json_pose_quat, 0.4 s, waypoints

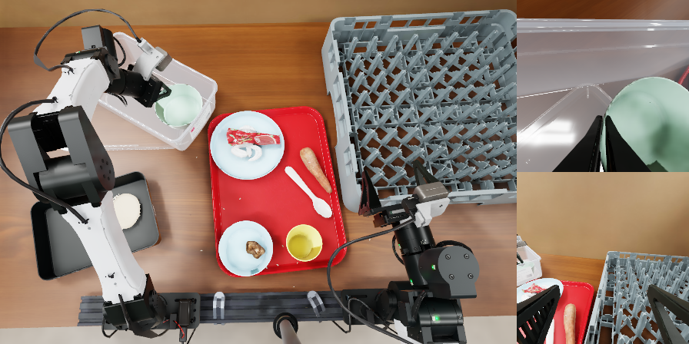R 240 -219 222, 98 18 1, 18 -98 2, 94. L 518 253 56, 32 -50 -81, -65 -73 20, 6. Camera 65 29 789, 30 -1 -95, -2 -100 0
{"right": {"position": [0.240, -0.219, 0.222], "rotation": [0.059, -0.700, -0.072, -0.708], "gripper": 0.094}, "left": {"position": [0.518, 0.253, 0.056], "rotation": [0.194, 0.899, -0.308, 0.243], "gripper": 0.006}}

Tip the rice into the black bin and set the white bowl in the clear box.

{"left": {"position": [0.517, 0.256, 0.049], "rotation": [0.195, 0.904, -0.298, 0.235], "gripper": 0.022}}
